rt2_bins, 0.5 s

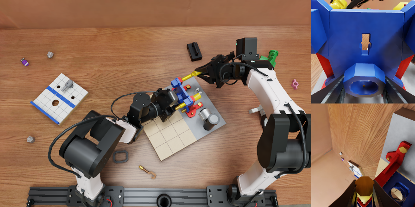R 428 -128 158, 32 72 -62, -62 -33 -71, 20. L 341 -51 97, 47 -84 -26, -88 -48 0, 44. Camera 25 33 888, 36 0 -93, 0 -100 0

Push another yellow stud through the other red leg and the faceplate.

0 123 136 128 131 122 129 255 126 126 129 128 128 127 255
